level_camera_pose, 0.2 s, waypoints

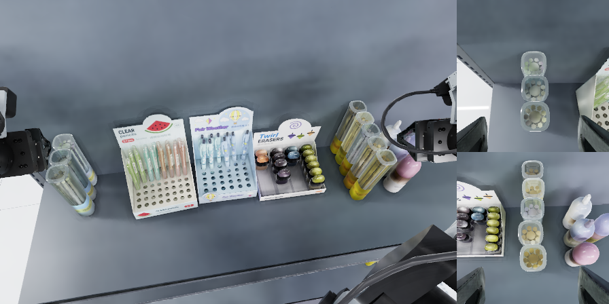R 353 430 349, -13 73 67, 99 4 15, 68. L -354 419 312, -14 70 70, 98 3 17, 67. Camera 708, 0 81 59, 100 0 0
R588608337487573567599504515068 L411605328486570570598503517067

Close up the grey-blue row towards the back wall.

L412607326488573567599502516068
